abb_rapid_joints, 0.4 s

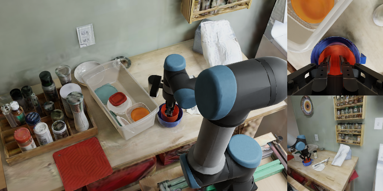R joints -186 -93 143 -140 -90 -60, 341 100 54, -1 0 -100, 81 -59 -1, 19. Camera -400 508 1201, 58 -23 -78, -36 -93 0
MoveAbsJ [-185.8,-93.0,143.0,-139.8,-89.9,-59.7], vmax, fine, tool0;
g_MoveTo 19.2;

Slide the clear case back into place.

MoveAbsJ [-185.9,-98.0,140.5,-132.5,-89.9,-59.8], vmax, fine, tool0;
